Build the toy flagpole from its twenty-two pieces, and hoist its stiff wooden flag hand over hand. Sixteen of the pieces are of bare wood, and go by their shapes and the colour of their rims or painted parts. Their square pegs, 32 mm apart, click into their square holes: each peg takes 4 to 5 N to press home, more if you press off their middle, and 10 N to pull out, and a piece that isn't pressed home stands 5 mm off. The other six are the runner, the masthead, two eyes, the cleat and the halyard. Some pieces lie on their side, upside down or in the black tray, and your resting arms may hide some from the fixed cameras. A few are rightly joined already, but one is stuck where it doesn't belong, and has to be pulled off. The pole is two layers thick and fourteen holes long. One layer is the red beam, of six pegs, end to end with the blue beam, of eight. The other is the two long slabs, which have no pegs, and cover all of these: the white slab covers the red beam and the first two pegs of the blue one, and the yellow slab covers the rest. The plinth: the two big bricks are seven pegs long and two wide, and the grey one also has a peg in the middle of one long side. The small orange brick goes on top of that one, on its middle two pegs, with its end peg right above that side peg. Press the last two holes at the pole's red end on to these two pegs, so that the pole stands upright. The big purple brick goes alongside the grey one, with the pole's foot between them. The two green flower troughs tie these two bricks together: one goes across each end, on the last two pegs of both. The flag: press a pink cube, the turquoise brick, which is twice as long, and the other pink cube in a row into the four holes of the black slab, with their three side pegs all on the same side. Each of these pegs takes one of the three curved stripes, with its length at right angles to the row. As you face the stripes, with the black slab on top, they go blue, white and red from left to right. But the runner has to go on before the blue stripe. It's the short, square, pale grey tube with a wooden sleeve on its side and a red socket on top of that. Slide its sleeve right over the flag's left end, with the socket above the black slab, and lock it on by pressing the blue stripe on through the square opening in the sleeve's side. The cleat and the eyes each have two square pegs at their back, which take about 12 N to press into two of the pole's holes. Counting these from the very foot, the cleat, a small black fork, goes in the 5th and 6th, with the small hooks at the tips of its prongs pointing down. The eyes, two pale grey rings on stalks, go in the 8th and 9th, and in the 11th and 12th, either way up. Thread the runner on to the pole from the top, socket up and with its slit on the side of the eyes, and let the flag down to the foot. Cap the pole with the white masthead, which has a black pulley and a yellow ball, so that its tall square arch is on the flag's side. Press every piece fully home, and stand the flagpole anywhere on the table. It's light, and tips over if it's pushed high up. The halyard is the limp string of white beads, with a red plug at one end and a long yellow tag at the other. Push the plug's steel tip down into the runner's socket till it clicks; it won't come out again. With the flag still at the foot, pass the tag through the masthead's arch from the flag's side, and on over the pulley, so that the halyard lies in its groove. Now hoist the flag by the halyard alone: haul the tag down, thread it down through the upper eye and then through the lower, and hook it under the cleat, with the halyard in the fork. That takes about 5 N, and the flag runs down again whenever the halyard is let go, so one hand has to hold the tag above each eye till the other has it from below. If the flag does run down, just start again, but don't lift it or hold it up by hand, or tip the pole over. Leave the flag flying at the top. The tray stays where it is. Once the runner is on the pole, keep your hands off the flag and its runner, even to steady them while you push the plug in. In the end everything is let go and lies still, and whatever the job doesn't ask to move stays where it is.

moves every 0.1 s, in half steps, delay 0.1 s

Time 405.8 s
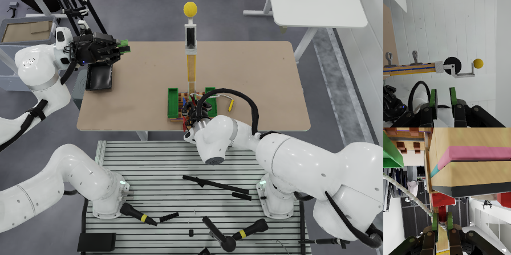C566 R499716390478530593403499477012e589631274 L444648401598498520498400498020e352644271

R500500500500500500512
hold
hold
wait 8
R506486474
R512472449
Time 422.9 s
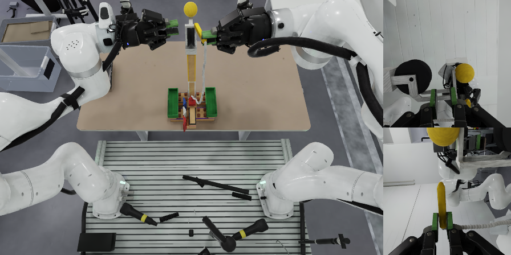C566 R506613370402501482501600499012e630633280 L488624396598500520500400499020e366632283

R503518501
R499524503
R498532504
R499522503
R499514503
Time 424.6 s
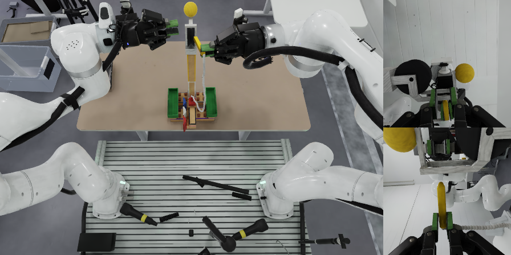C566 R506624371402500482500600500012e631633280 L488624396598500520500400499020e366632283

hold
hold
hold
hold
hold
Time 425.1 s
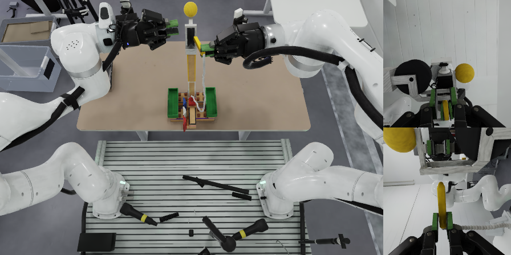C566 R506624371402500482500600500012e631633280 L488624396598500520500400499020e366632283

hold
hold
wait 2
R493502508
R487502517502502499490
R484502523
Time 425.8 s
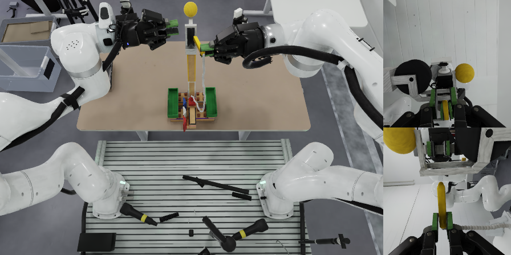C566 R505624372402500482500600500012e630633281 L488624396598500520500400499020e366632283

R486500524
R490500527
R491500528
R491498524
R493498520
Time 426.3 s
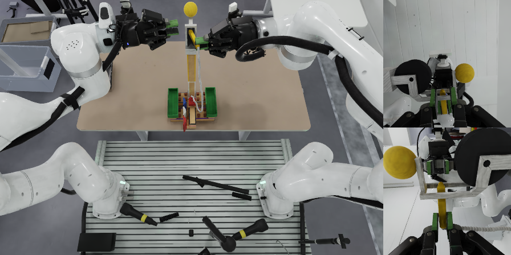C566 R502625379401501483501600500012e626630286 L488624396598500520500400499020e366632283

R495498515
R498498508
R499498505
R498498508
R496500514
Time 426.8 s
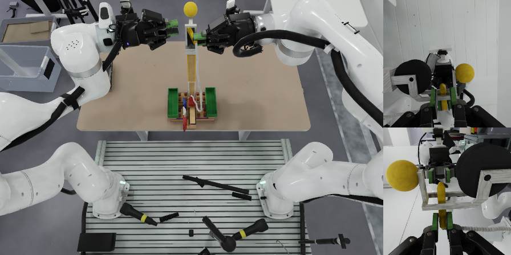C566 R500625382401501483501600500012e624629289 L488624396598500520500400499020e366632283

R495500515
R498500508
hold
hold
hold
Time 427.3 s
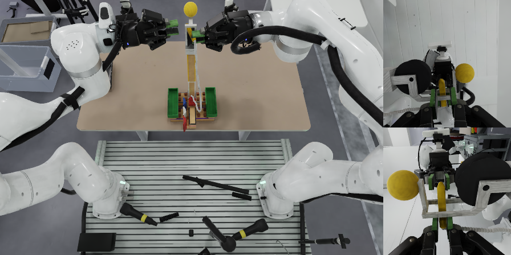C566 R500625385401501483501600500012e622628291 L488624396598500520500400499020e366632283

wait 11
L513504499498498501500
L523506500
L522504501
L516498504
L514498504
L518500503500498500500
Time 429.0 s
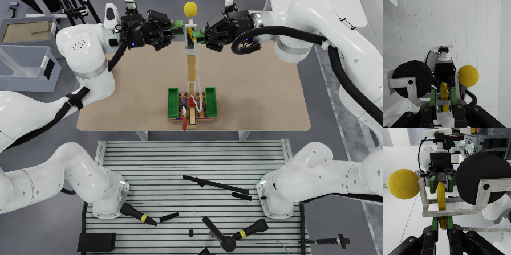C566 R500625385401501483501600500012e622628291 L492625396598500521500400500020e368631284

L511500503
L508498502
L510498501
L515500503
L514498504
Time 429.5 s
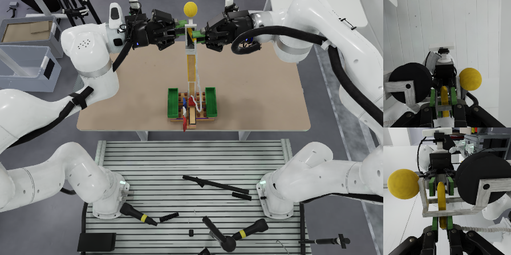C566 R500625385401501483501600500012e622628291 L495625397598501522501400500020e369630285

L506498503
hold
L500500500499500498480
L500500500499500498480
L500502500500500500482
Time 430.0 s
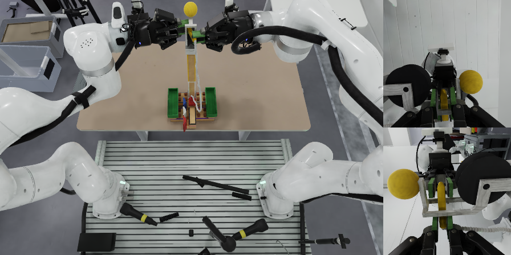C566 R500625385401501483501600500012e622628291 L497625397598500522500400500015e370630286

L500500500500500500488
L500500500500500500488
L500500500500500500488
hold
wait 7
R500500500500500500515
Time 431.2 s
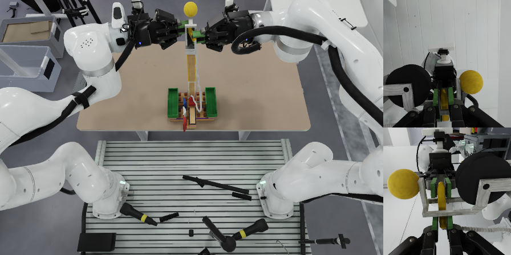C566 R500625385401501483501600500012e622628291 L497625397598500522500400501012e370630286

R500500500500500500515
R500500500500500500514
R500500500500500500506
hold
hold
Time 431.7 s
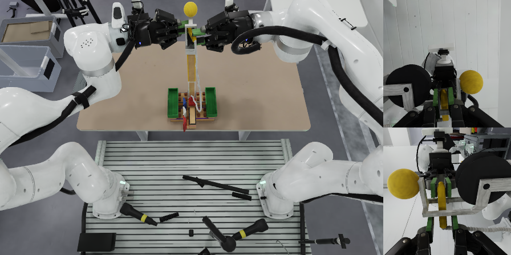C566 R500625385401501483501600500026e623628291 L497625397598500522500400500012e370630286

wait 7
R529500506
R559500510
R566498510
R531500530 L494500517500502500490
R497504559 L487500538503504501490
R490504559 L490500538
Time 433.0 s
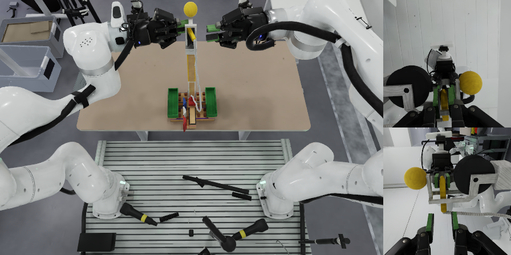C566 R510625390401501484501600500026e624628290 L496625399598500521500400500012e370630287

R488498555 L495500540500504500490
R486492555 L495498542
R481496559 L490500547500504500490
R478502561498498501500 L499500549
R483496554 L505498548
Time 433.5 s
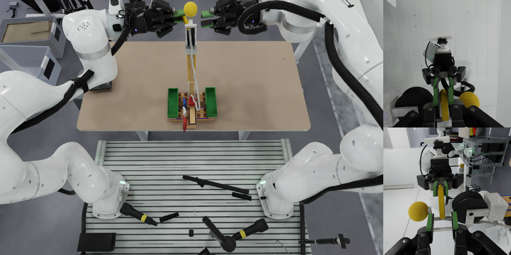C566 R506625405401501483501600500026e614625303 L493625410598500518500400500012e375627294

R486494552 L505500548
R488496535 L505500532
R495498515 L502498527
R501496502 L503498526
L504500528
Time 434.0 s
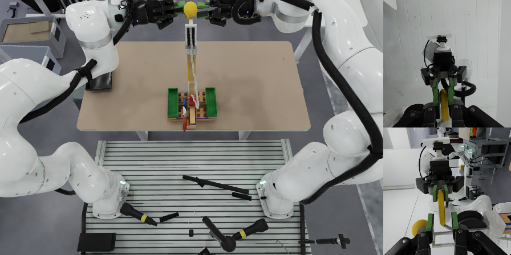C566 R504625414401501483501600500026e607625311 L493625419598500518500400500012e380625300

L504500523
L501498518
L503498517
L503500517
L504500519
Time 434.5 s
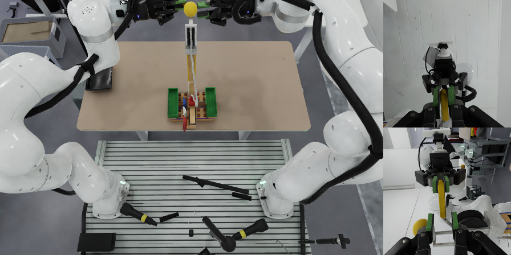C566 R504625414401501483501600499026e607625311 L494625424598501518501400500012e383625304

L502500515
L502498508
L502498503
hold
hold
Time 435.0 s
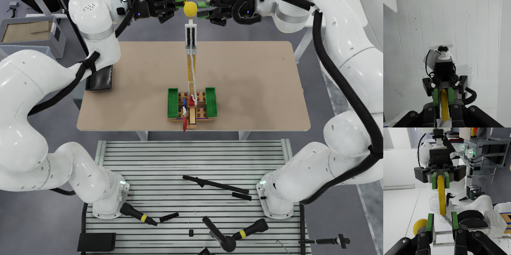C566 R504625414401500483501600499026e607625311 L494625426598500518500400500012e384625305

hold
R486500496499498498500
R476500495
R477500497
R482500501
R486498499
R483500498
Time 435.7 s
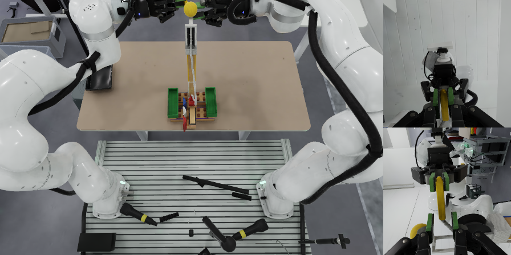C566 R500625413402501482501600499026e606625312 L494625426598500518500400500012e385624305

R488500500
R491500501
R488498500
R484498500
R487500501
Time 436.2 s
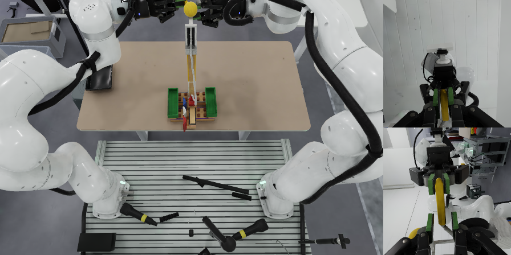C566 R497625412402501482501600499026e605625312 L494625426598500518500400500012e385624305

R494500501
hold
R498498501500500500474
R498498501500500500474
R500500500500500500477
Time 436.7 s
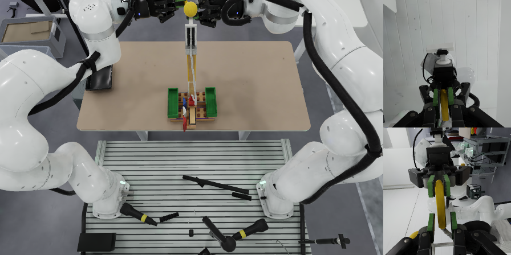C566 R495625412402501482501600499019e605625312 L494625426598500518500400500012e385624305

R500500500500500500487
R500502500499500498488
R500502500499500498488
R500502500500500500488
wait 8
L500500500500500500514
L500500500500500500514
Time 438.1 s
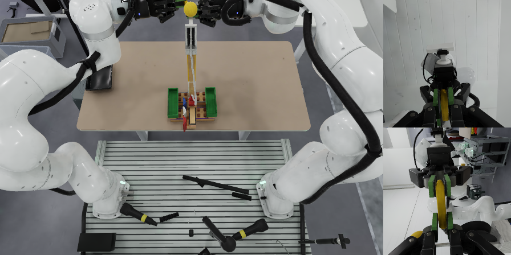C566 R495625412402501482501600499012e605625312 L494625426598500518500400500012e385624305

L500500500500500500514
L500502500500500500507
R501494502
hold
hold
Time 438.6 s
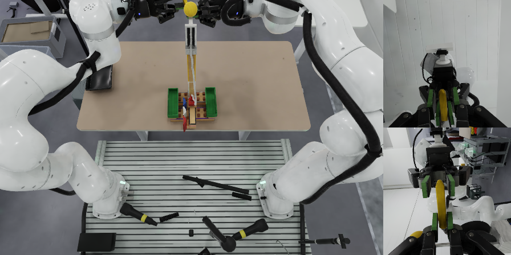C566 R495625412402501482501600499012e605625312 L494625426598500518500400500026e384625305

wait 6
L469500495503500501500
L440502489
L423504482
R500510504484504493490 L458518483515502510500
R501520509468508489490 L491534489530504515500
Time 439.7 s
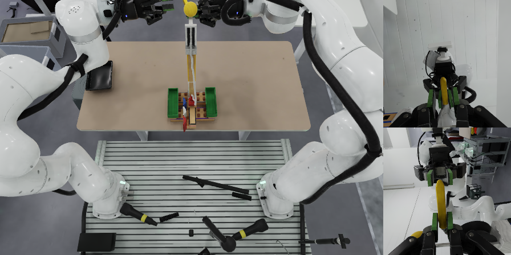C566 R495625412402501482502600496012e605625312 L483625425598500518501400496026e380625301

R502522511465510488490 L508538493532504516500
R501520506466508490490 L504538495531504514500
R504520507466510490490 L503536494532504516500
R502522508466510490490 L505536493532506516500
R501522506467512491490 L506536494531506514500
